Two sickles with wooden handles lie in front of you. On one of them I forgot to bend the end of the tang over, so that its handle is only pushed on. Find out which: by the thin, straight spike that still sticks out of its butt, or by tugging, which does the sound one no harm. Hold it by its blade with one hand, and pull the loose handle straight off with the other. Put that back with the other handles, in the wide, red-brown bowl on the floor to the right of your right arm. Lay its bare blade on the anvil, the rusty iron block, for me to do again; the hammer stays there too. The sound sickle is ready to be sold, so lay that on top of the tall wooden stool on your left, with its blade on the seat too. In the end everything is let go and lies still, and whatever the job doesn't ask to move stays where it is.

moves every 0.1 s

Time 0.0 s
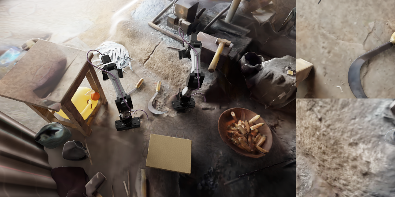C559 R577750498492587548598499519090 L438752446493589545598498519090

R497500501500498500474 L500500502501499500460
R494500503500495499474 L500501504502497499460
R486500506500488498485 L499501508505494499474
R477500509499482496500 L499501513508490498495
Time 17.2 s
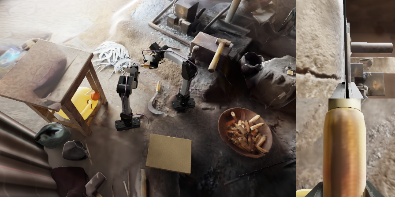C559 R507774491459590515515490598031 L472774505497502600499400502003

L500498505
L500498504
L500498504
L500499504
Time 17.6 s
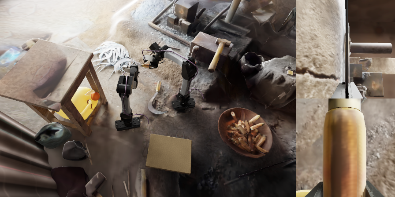C559 R507774492459590516515489598031 L472774505497502600499400502002

L500499503
R500501498
R500501497
R500501497
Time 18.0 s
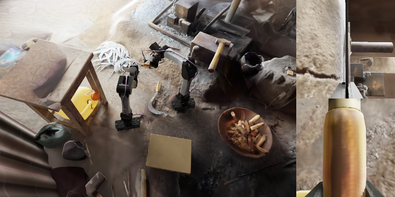C559 R507774492459589517516489598031 L472773506498502600499400502002

R500501497
R500501497
R500501497
R500501497
R500501497
R500501497
R500501497
R499501497
R499501497
R500501497
R500501497
R499501497
R499501497
R499501497
R501501497
R503500497
R509501496
R515501495
R525501493
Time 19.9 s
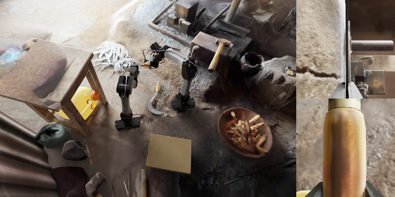C559 R508774492457589515516491598031 L473773506499502600501400502002

R534500492
R543498492502499498490 L497501500
R550498490503498496490 L491501500500497498499
R557499489503497495490 L484503501499495498499
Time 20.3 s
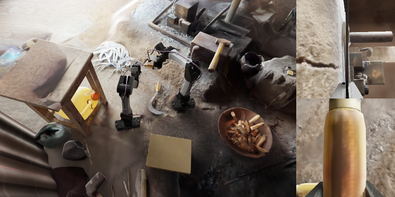C559 R517773490454587514517493598031 L478772506504501600502400501002

R561500489503497494490 L478506501498493497499
R556504490502498494490 L483504500499493498499
R553507491501499494490 L486504500499494499499
R539508493501499494490 L488504500499495500499
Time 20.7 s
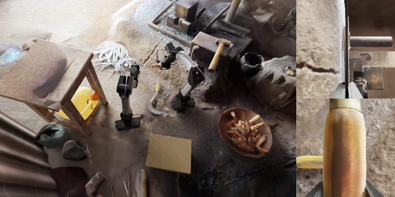C559 R532772488454587515515491598031 L475773506502501600500400501002

R535508493500500494490 L490504499499496500499
R533508494500500495490 L495503499499497500499
R534508494499501495490 L497503499
R529507493499502495490 L497503499
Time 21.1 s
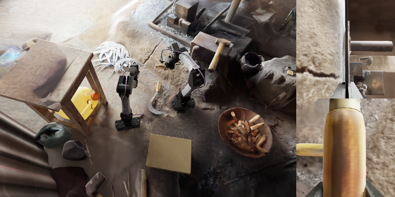C559 R539772487453587516514489598031 L473773506498502600499400502002

R525508494499501495490 L499502499
R523509495499502495490 L500502499
R523508494498502495490
R523507494498503495490
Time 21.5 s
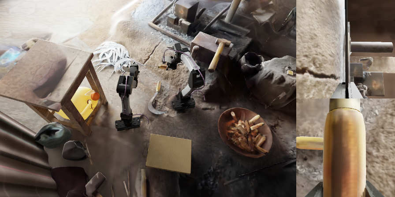C559 R543772486453587516512489599031 L473773506498502600499400502002

R521507495498503495490
R521508495498503495490
R522510499499504494490 L509493500503504497499
R521513501498505493490 L515485501506506496499
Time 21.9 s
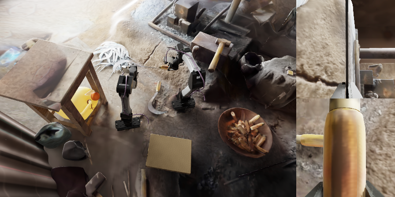C559 R545770484451586515511490599031 L469778506492508599504400508002

R518514502498505492490 L513484501506506496499
R516514502498505492490 L512484501506505496499
R516514503498505492490 L510485501505504496499
R515514503498506492490 L508487501505503497499
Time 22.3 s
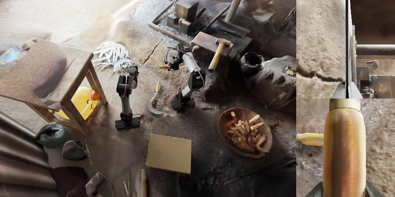C559 R546770483451586514510490599031 L471776506496505600501400505002

R516514504498506492490 L504489501504502498499
R515513504499506492490 L501491501
R513509505500505493490 L500494501
R509506504500503494490 L499496501
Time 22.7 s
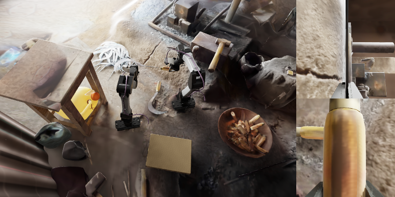C559 R548773483455588514513491599031 L472775506498503600500400503002

R506503504501502496490 L499497501
R503502504 L499497501
R501501503 L499497501
R500500502 L499498500
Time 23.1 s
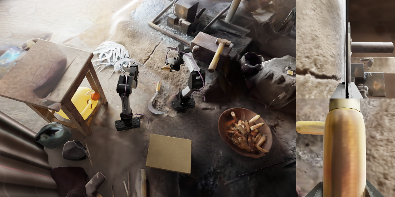C559 R550773484458589515514490599031 L472774506498502600500400502002

hold
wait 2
R501497505502502501490
R503493509504503501490
R508484519509508501490
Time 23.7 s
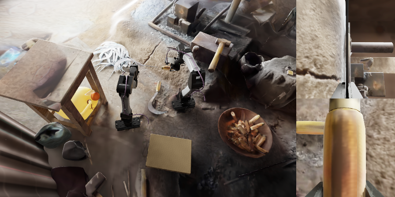C559 R551773486458589517516489598031 L472774506498502600500400502002

R513474527513512501490
R519463535518515501490
R522455538522517502490
R525450536523518502490
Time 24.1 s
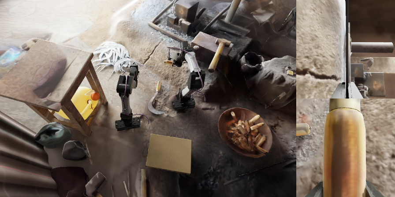C559 R557766495461585535531476592031 L472774506498502600500400502002

R526448534524518501490
R527444532524518501490
R529443530524518501490
R531440526525518501490
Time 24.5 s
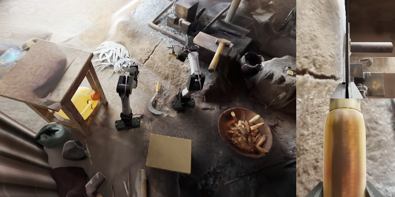C559 R565753503469576558548460578031 L472773506498502600500400502002

R532438523525518501490
R534435519525519501490
R535433516525519501490
R538434511525520501490
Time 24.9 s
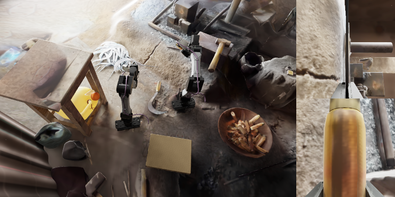C559 R576739508482563576562448558031 L472773506498502600500400502002

R540435507524521501490
R542437502524522501490
R543437499523522501490
R545439494522523502490
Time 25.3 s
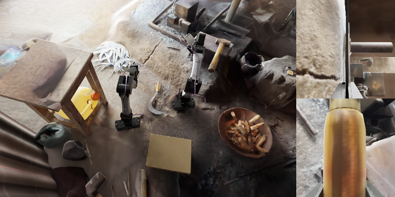C559 R589726509499550587574442534031 L472773506498502600500400502002

R546440490522523502490
R543445487521522501490
R539449484519521501490
R530455486517517500490
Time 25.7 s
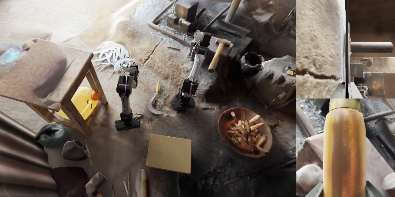C559 R603716506518539590581442509031 L472773506498502600500400502002

R531458484516517500490
R533460481515518500490
R530462481514516500490
R530462478514517500490
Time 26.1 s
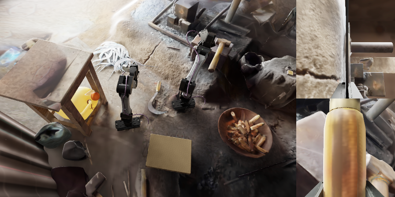C559 R613712501533534588583444491031 L472774506498502600500400502002

R531465476514518500490
R526468478513516499490
R527469475513517499490
R528469472513519500490
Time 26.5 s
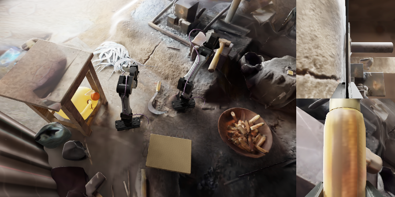C559 R623709495547532583582449473031 L472774506498502600500400502002

R525470474512517499490
R525472472512518499490
R526475469511518500490
R523476472510516499490
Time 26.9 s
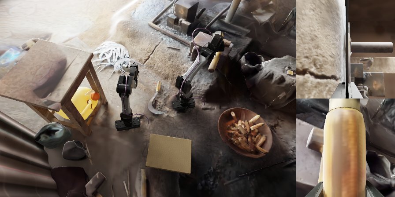C559 R633708486561530574577454455031 L472774506498502600500400502002

R524478470510517500490
R524482469509518501490
R521484473508516500490
R523488471507517501490
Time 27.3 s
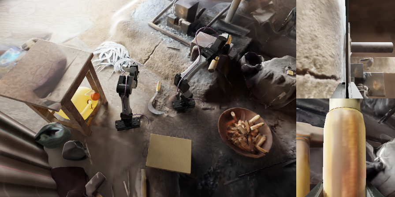C559 R641706478572529563569460440031 L472774506498502600500400502002

R524491469507518502490
R521491473507516502490
R523493470506517502490
R523493469506517502490
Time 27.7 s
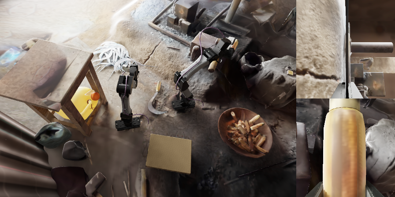C559 R649709469580532551560466428031 L472774506498502600500400502002

R521493470506516502490
R522495468506517502490
R521497468505517502490
R520497469505516502490
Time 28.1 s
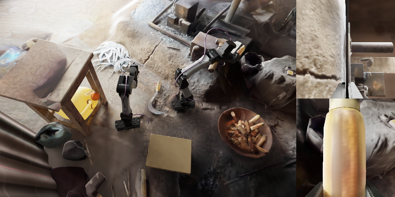C559 R656712460585537538549472417031 L472774506498502600500400502002

R521500468505516503490
R521501467505516503490
R520501468504516503490
R519503468504515503490
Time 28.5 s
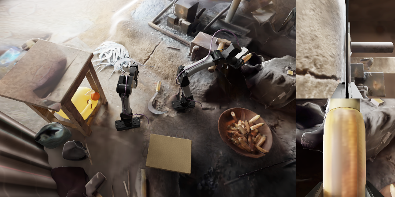C559 R664717450586544524536478409031 L472774506498502600500400502002

R519504467504515503490
R519505465504516503490
R518508466503515504490
R517509466503514504490
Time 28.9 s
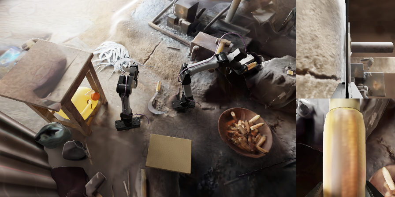C559 R670724439585552512523484404031 L472774506498502600500400502002

R517510465503515504490
R512502476502511501490
R511503477502510501490
R511505473502511502490
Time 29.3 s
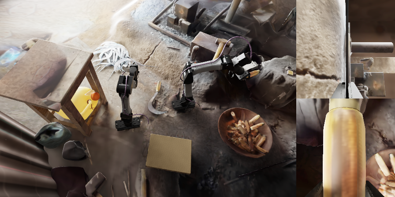C559 R674730430581558503513488402031 L472774506498502600500400502002

R513510467503512504490
R511507474502510503490
R510509476502509503490
R509509475502509502490
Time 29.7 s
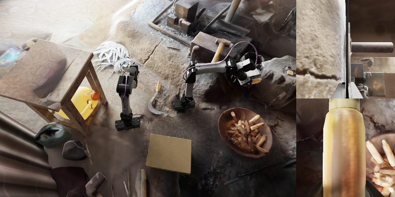C559 R677737421576565496503491400031 L472774506498502600500400502002

R510512469502511504490
R508509474502509502490
R507512476502509503490
R506512474502509503490
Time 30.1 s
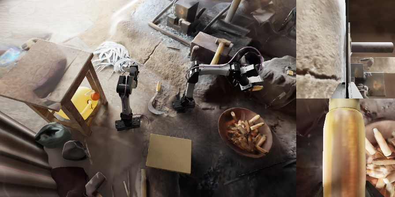C559 R679743412571570490493493400031 L472774506498502600500400502002

R506518469503511505490
R506515474502509504490
R504516476502509504490
R502515474502509503490
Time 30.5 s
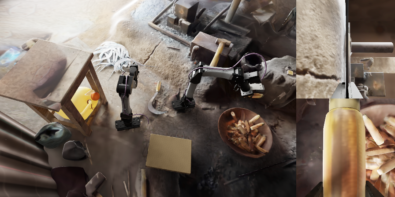C559 R680751404564576486483496402031 L472774506498502600500400502002

R502520469503511505490
R502518474502509504490
R501521476502508505490
R499521476502508505490
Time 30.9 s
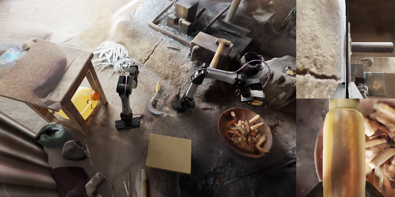C559 R680758395557580483474498404031 L472774506498502600500400502002

R497527472503510506490
R498523477502508505490
R496527478503508505490
R496527478502508505490
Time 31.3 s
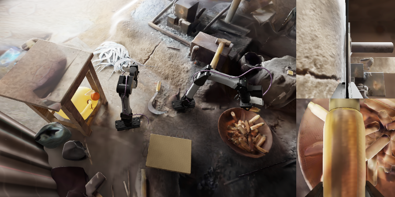C559 R679766388549585481465499406031 L472774506498502600500400502002

R496532474503509505490
R499525478502507503490
R499528481501506503490
R499529484501504502490
